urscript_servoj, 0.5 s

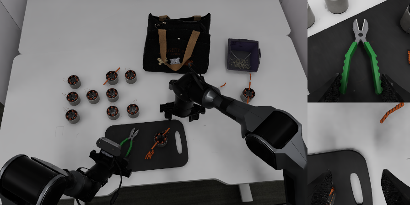R joints 34 124 -92 -1 63 45, 339 -50 63, -1 1 -100, -14 -99 -1, 62. L joints -32 98 -9 0 -41 1, 236 161 33, 57 -37 -73, -53 -85 1, 48. Camera -3 56 897, 44 -2 -90, -7 -100 -1
servoj([0.5896, 2.1678, -1.6057, -0.0232, 1.0918, 0.7867]) # right
rq_move(99) # right
servoj([-0.5569, 1.7121, -0.1557, 0.0053, -0.7199, 0.0095]) # left
rq_move(133) # left

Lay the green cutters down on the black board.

servoj([0.5434, 2.1572, -1.6336, -0.0289, 1.1212, 0.6053]) # right
rq_move(96) # right
servoj([-0.5563, 1.7924, -0.1471, -0.0091, -0.8293, 0.0273]) # left
rq_move(138) # left
